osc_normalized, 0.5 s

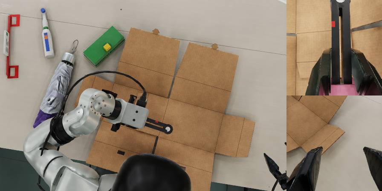R 218 -265 127, 57 58 -58, 71 -70 0, 56. L 194 68 58, 8 -67 -74, -99 0 -10, 23. Camera 77 26 922, 21 7 -98, 33 -95 0

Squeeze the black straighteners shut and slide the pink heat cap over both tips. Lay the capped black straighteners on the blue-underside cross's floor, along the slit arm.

[0.000, 0.000, 0.000, 0.000, 0.000, 0.000, -0.38, -0.006, 0.033, -0.011, 0.013, 0.090, 0.039, 0.87]
